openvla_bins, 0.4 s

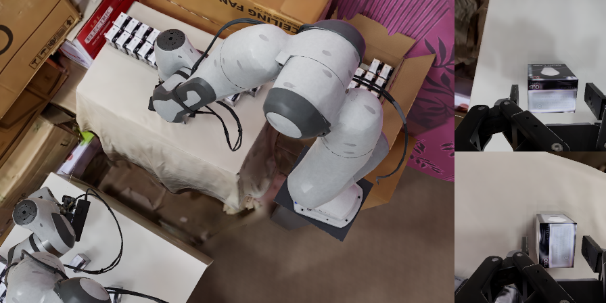R -140 -129 1351, -3 38 92, -98 -17 4, 60. L -521 228 1504, 2 21 98, -22 95 -20, 73. Camera 1362, 0 -21 -98

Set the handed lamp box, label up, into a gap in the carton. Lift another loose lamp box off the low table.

128 130 132 129 129 129 93 128 129 132 128 129 127 129
